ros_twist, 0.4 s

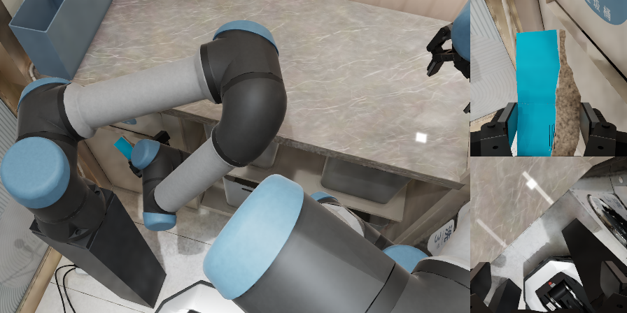R 329 -339 314, -2 -1 -100, -67 -74 2, 85. L 280 346 -253, 21 77 -60, 92 -36 -14, 48. Camera -219 -115 947, 44 14 -89, 30 -95 0

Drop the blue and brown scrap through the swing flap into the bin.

right_twist: {linear: {x: 0.000, y: 0.000, z: 0.000}, angular: {x: 0.00, y: 0.00, z: 0.00}}
right_gripper: {position: 0.085}
left_twist: {linear: {x: 0.006, y: 0.058, z: 0.011}, angular: {x: 0.06, y: -0.08, z: 0.13}}
left_gripper: {position: 0.008}
